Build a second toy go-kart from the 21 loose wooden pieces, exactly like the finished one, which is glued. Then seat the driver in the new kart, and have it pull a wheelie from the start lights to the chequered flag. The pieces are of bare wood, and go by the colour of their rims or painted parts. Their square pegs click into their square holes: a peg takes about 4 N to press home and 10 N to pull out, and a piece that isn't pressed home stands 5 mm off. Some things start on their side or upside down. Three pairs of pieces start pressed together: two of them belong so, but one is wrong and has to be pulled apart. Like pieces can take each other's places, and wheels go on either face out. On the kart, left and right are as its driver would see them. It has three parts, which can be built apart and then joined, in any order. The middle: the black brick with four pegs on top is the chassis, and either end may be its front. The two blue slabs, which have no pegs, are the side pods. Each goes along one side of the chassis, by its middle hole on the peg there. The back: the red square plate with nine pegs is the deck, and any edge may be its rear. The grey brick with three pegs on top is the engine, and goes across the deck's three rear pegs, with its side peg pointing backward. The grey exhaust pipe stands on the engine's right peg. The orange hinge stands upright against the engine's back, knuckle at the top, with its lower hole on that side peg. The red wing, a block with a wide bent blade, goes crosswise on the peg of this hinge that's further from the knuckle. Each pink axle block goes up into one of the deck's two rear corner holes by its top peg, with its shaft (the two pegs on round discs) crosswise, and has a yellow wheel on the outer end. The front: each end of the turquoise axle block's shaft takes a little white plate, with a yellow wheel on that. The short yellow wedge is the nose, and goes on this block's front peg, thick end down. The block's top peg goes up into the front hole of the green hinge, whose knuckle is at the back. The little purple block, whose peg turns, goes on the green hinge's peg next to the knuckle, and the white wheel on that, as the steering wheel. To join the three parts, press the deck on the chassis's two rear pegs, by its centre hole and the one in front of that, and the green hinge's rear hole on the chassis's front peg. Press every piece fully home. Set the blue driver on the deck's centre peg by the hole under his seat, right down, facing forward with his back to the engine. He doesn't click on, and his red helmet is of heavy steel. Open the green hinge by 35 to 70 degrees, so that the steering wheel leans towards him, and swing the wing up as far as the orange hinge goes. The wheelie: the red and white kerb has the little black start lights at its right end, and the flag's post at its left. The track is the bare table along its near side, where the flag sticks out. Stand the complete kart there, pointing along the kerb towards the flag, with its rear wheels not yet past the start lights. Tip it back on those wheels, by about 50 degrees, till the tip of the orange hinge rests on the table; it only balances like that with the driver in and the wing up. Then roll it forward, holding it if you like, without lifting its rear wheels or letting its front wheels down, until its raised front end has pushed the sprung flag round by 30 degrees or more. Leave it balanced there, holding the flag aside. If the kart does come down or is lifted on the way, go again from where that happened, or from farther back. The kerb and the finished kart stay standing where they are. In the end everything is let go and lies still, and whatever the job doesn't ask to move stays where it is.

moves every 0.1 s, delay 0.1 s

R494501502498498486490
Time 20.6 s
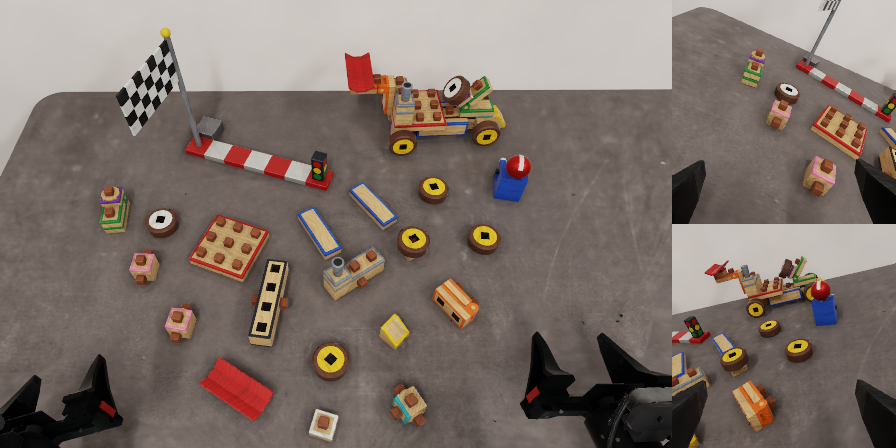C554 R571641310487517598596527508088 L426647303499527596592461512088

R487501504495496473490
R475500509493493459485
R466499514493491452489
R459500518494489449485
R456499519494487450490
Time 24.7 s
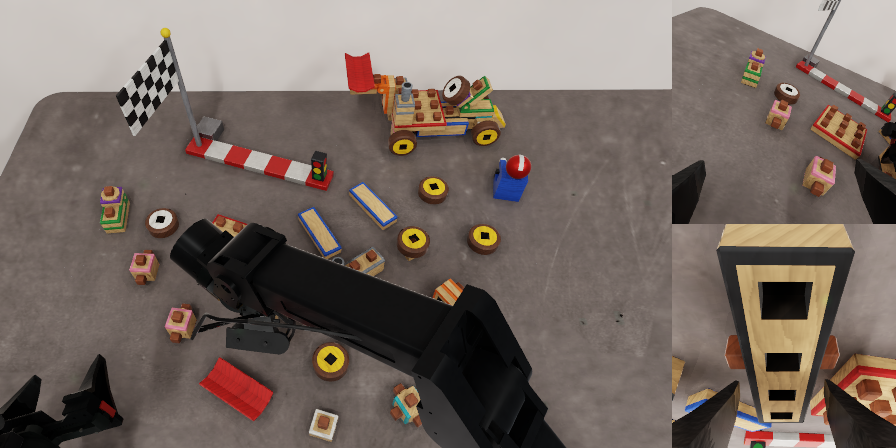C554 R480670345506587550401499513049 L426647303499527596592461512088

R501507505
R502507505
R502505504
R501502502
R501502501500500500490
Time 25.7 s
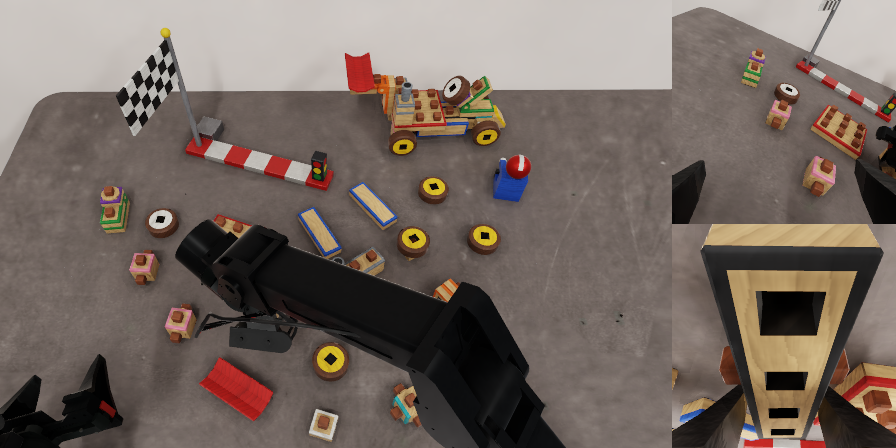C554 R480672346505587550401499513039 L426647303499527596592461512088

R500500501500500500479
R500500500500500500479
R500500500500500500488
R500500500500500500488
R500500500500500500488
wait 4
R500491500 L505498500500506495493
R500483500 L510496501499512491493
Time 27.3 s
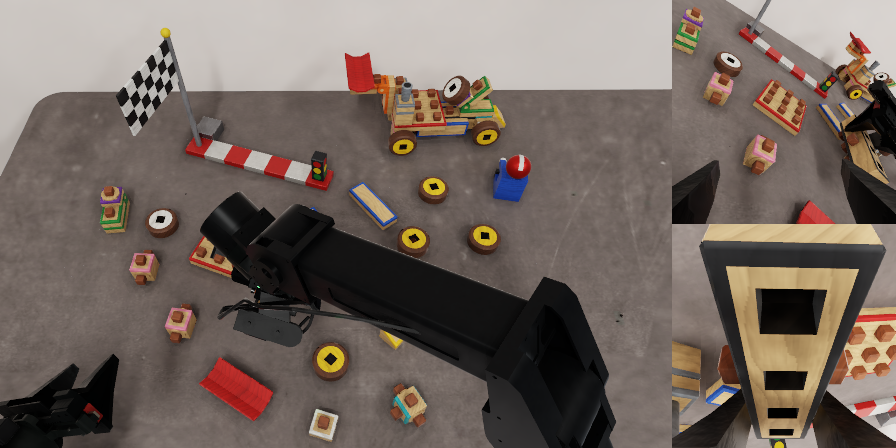C554 R484658341484588545409470527031 L435644303533528590580440490070

R501467471482521558490 L537479502496523483500
R502469470475519557490 L539479503495523483492
R502470469471516556490 L540480503494523484492
R502471469466512553490 L540481503493522485500
R502471470462508551490 L540481503493522486500
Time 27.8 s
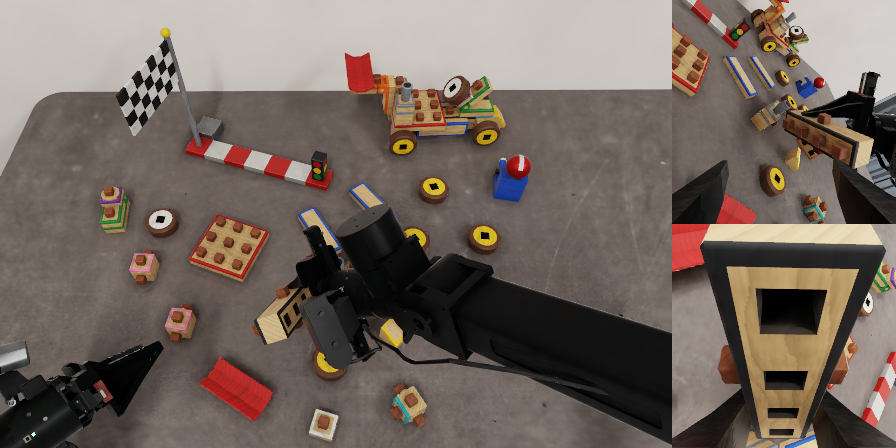C554 R490649327434569530463435566031 L451638305566523571555421473061

R500474478466504542490 L541482504492523486500
R498477485471500534490 L543483505492523486500
R496481492484499521490 L545487507493520489500
R497486497494499510490 L547491509493518491500
R497489499500500504490 L535495508496510494500
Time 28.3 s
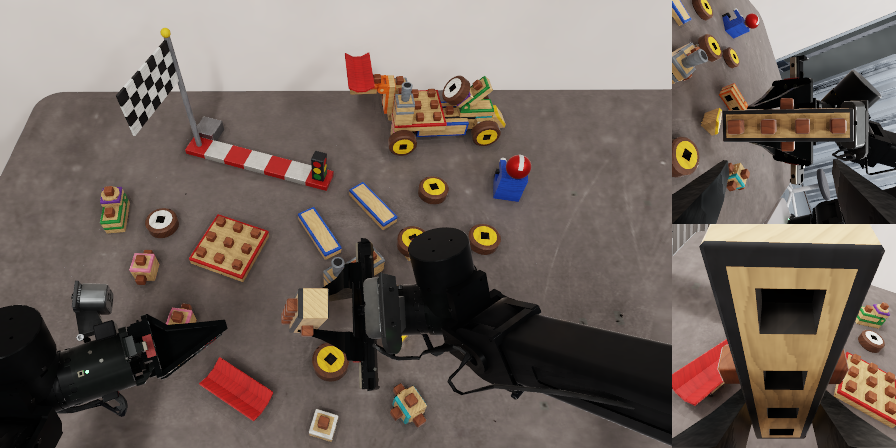C554 R492644318406533510499469595031 L474632309592513537524407472060

R498492500 L523497506499503497500
R499492500 L510497505
R499492500 L503498504
R499494500 L500500503
R499497500 L500500502
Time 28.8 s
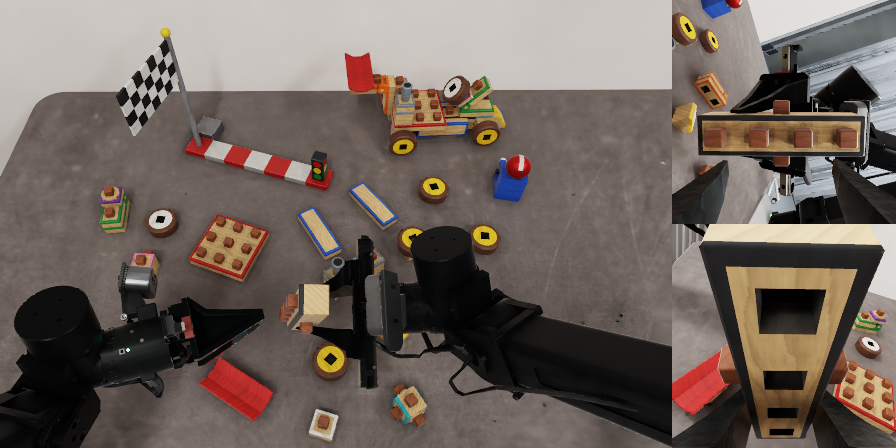C554 R492642318406531510500469595031 L482632311595510531519405473060

L500500502
hold
hold
hold
hold
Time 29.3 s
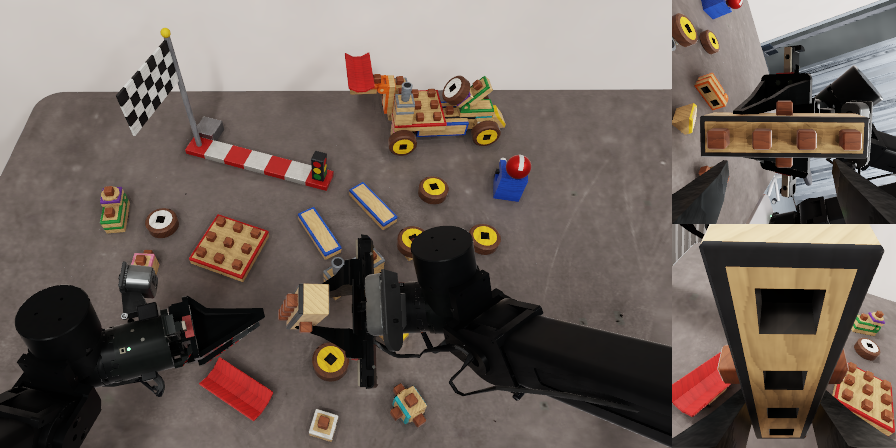C554 R492641318405531510500469595031 L482632311595510531519405473060

hold
L506499503501501499500
L511498505502501498500
L509498504
L508498503
L509500502
L509501502
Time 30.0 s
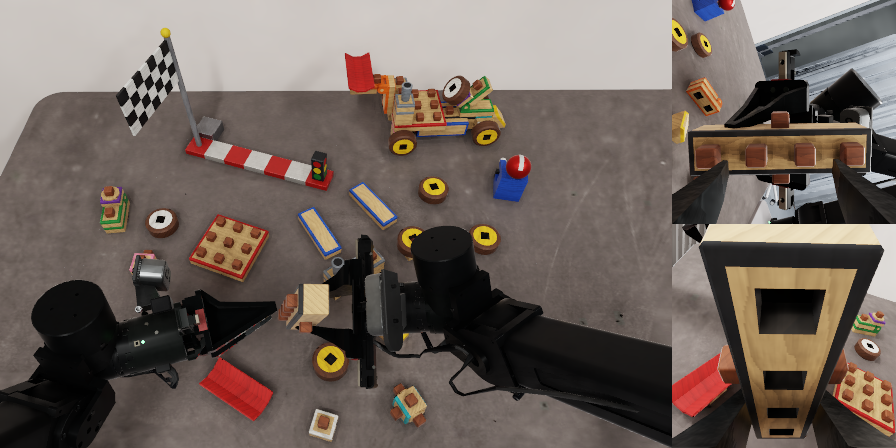C554 R492641318405531510500469595031 L486631313595508530517406471060

L508501502
L506500502
L506501501
L507501502
L505501501
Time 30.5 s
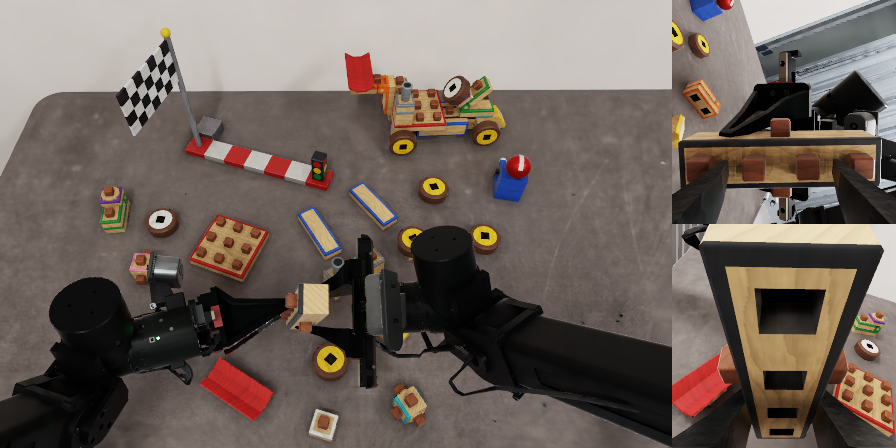C554 R492641318405531510500469595031 L489632314595508530517406471060

L503500501
hold
L501500500500500500492
L501501499500500500492
hold
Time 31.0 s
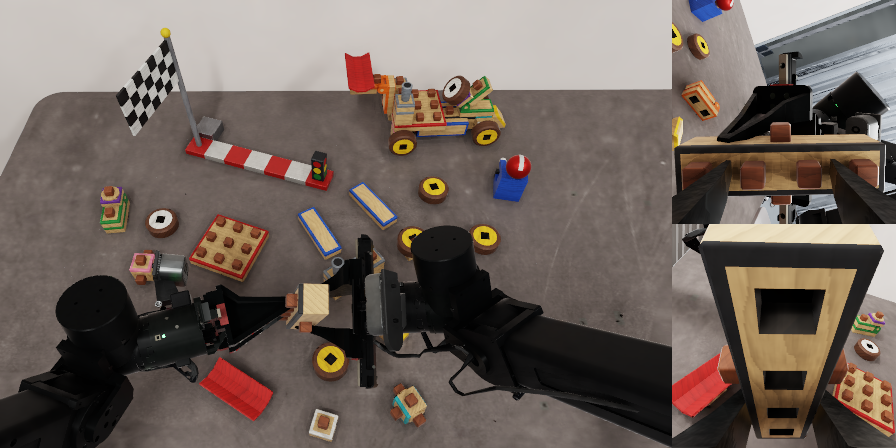C554 R492641318405531510500469595031 L490632315595508531517406471055

hold
hold
hold
L501500499500501500479
L500500499499501500479
L500500498500501500487
